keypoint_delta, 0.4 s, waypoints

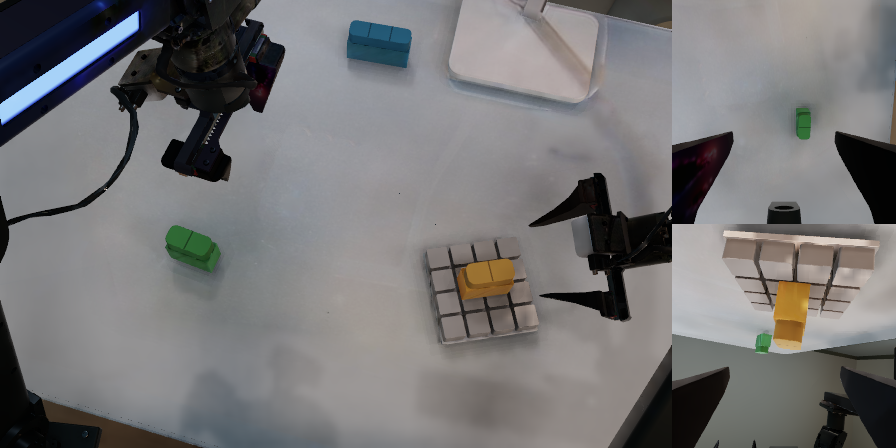R 253 843 314, -85 53 1, 7 14 -99, 83. L -97 663 377, 9 99 -5, -37 -1 -93, 83. Camera 956, 0 92 39, 100 0 0

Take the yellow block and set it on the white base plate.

R508475498508502519505520513 L500500500499500496502500505
